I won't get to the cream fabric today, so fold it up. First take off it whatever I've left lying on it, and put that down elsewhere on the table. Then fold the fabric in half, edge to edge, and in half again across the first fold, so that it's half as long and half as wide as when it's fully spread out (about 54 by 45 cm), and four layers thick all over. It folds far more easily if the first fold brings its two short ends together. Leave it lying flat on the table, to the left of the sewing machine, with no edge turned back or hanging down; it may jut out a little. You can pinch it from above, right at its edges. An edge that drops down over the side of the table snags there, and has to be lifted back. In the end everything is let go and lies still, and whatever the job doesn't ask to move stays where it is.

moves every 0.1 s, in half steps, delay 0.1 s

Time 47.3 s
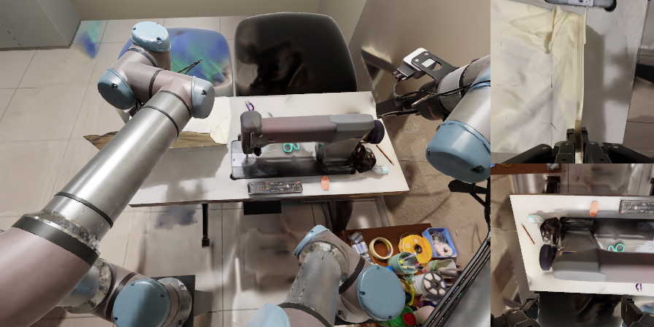C562 R587618351499587549400502494087 L431662374478597497512500401009

L497486549500506502492
L497488549500506502492
L498490539
L498494541500506502492
L496496541
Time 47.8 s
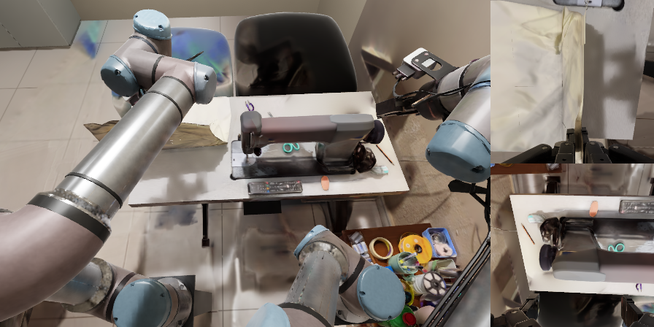C562 R587618351499587549400502494087 L430660381477597498509500400009

L497498545498506500492
L497500547
L497500549498506500492
L497500549500506500492
L497500549500506500492
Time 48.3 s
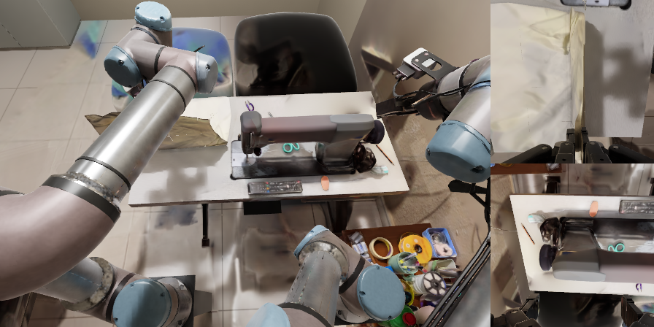C562 R587618351499587549400502494087 L430659387477597499506500400009

L495500549500506500492
L496500541
L496504541
L496506543500504500492
L497508545500506500492
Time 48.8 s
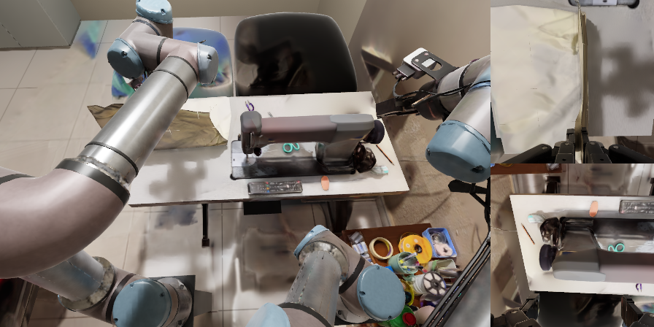C562 R587618351499587549400502494087 L430659394477597499503500400009

L497510547500506500492
L497510549500506500492
L497510549
L498510551500506500492
L498510551
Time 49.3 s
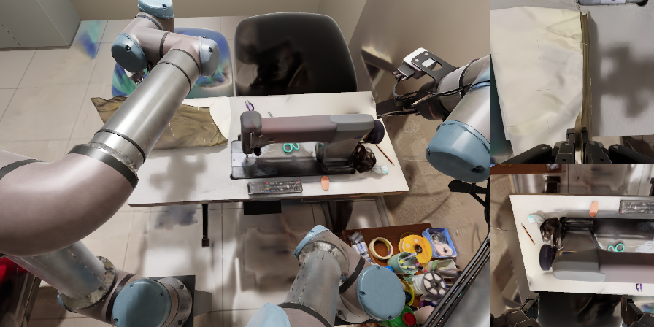C562 R587618351499587549400502494087 L429660401477597500501500400009

L498510541
L498512541500504498492
L496516539500504498492
L496518543500506498492
L497520545500506498492
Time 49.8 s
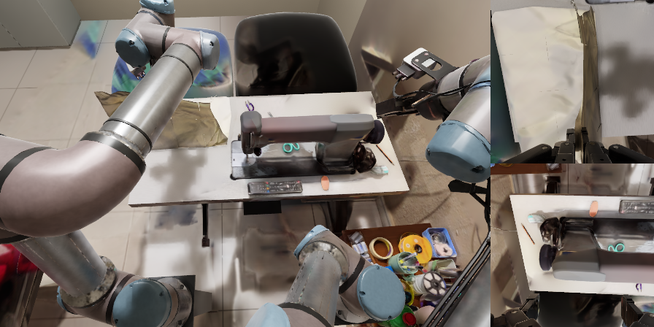C562 R587618351499587549400502494087 L429661407478597501498500400009

L497522545500506498492
L497522547
L499524547500506498492
L499524547
L499520536
